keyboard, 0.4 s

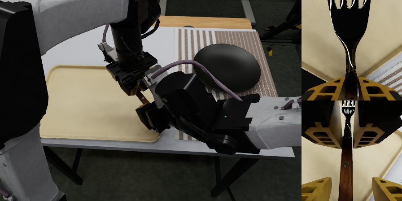R -9 453 300, -51 58 64, 78 0 63, 44. L -49 448 342, 3 100 -8, 78 2 62, 12. Camera 546, -2 83 56, 100 2 0

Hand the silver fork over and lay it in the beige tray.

R> d27 r7 s17 k3 e6 j5 L> a29 r8 w23 e2 x12
